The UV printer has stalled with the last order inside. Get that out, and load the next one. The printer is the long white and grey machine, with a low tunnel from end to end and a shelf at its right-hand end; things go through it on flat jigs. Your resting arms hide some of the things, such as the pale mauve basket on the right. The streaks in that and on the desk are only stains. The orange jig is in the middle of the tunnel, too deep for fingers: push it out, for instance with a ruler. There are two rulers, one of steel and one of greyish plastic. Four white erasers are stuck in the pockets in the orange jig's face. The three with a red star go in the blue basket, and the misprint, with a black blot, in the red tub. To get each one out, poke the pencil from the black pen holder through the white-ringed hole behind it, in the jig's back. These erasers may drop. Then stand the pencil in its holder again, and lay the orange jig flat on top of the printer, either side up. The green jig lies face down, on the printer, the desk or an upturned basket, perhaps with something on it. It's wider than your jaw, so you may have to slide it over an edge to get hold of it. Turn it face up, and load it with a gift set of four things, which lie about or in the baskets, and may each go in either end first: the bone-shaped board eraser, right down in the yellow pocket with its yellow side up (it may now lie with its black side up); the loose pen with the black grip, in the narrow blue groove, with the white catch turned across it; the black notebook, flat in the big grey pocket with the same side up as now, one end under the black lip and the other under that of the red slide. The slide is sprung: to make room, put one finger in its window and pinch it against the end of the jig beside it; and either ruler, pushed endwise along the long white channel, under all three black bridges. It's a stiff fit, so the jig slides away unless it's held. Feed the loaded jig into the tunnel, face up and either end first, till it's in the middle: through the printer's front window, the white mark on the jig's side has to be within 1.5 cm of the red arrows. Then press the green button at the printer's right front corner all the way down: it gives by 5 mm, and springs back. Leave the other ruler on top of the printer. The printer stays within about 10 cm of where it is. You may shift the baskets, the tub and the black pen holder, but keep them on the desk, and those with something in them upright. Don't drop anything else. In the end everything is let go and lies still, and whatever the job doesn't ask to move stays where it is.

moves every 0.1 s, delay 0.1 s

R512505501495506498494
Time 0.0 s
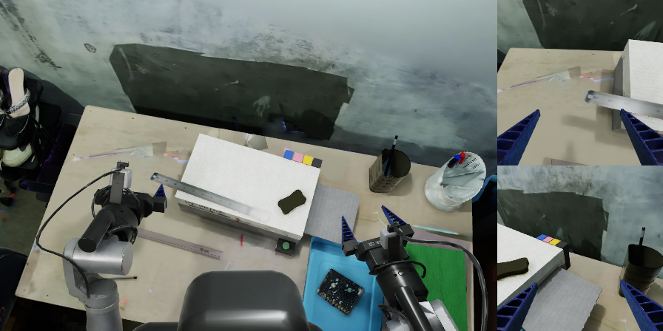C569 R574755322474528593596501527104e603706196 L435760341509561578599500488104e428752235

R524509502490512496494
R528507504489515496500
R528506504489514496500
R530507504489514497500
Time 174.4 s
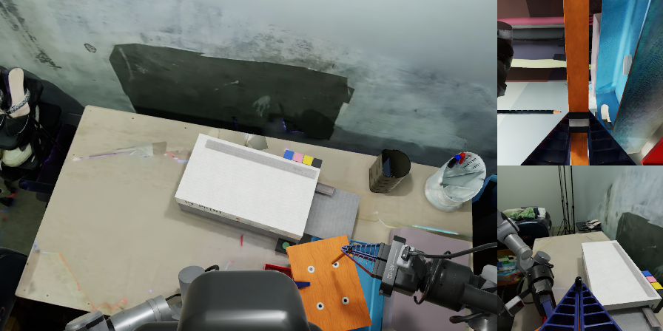C569 R550724292408519534535501594005e610648239 L542777279600499501501600500018e420748245

R472500489501485501497 L481502495501509500490
R472500489501485501497 L481502495500509500490
R472500489501485501497 L480503496500508500490
R472500489501485501497 L480503494500508500490
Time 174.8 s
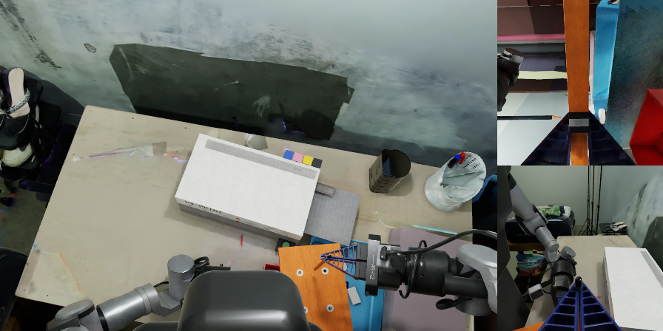C569 R538726287402519511511501599005e613655241 L532778277599500487501600501018e415745251

R471501489501484501497 L481504494500508500490
R473505491501486501497 L482504495500507500490
R478507494501489501497 L485504496500506500490
R483507495501491501497 L488503497500505500490
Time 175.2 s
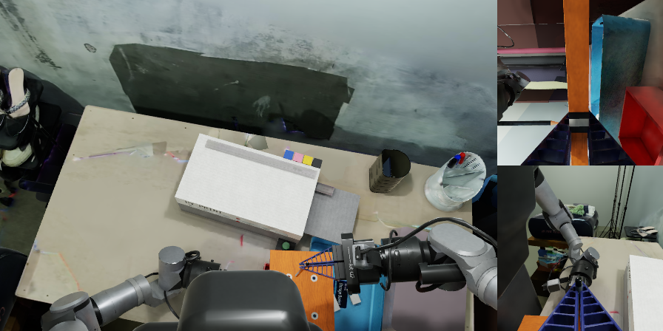C569 R528728283402519493493501600005e616664244 L526779275598500478501600501018e413743254

R490503498501494501497 L493501499
R492502498501496500497 L494500499500502500490
R491503497501495500497 L494500498500503500490
R491503496500495501497 L494501498
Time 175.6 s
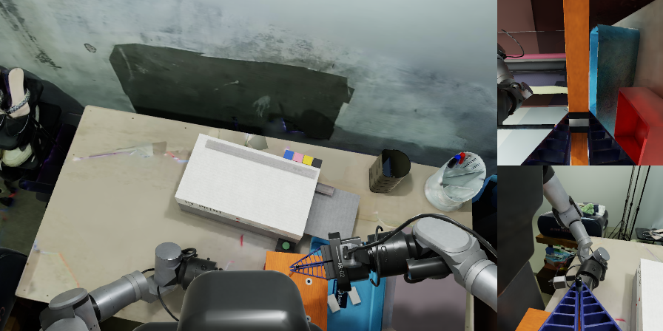C569 R524731282403519485485500599005e617672247 L523780274596500474500600501018e413742256

R493502498500496501497 L495501498500502500490
R494502498500496500497 L495500498
R494502498500497500497 L496500499500502499490
R494502498500497500497 L496500499
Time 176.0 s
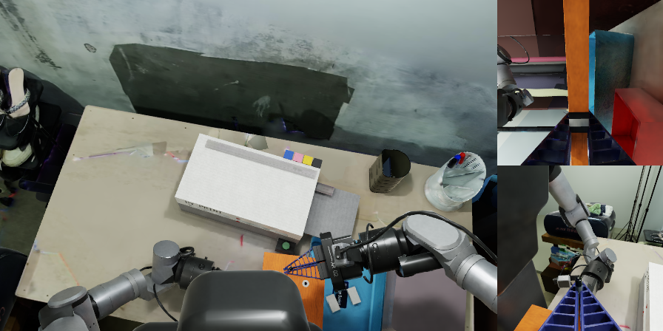C569 R521732281404518480480500598005e617677249 L520781273596500471500600501018e412742257

R494502497500497500497 L497500500500501500490
R496501498 L498499499
R498500499 L499498499
L500498499
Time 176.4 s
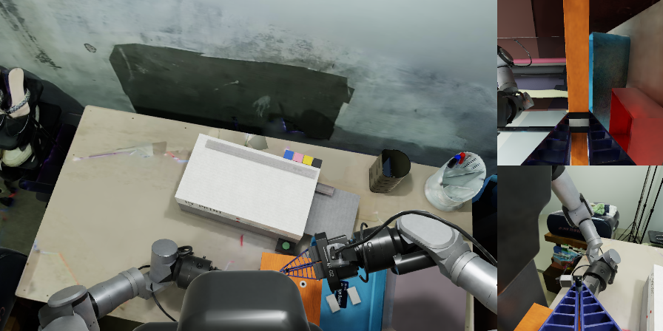C569 R520734281404518477477500597005e617679250 L519781273595500470500600501018e412741257

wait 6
R500502499
R499504499
R499506499
R500507500
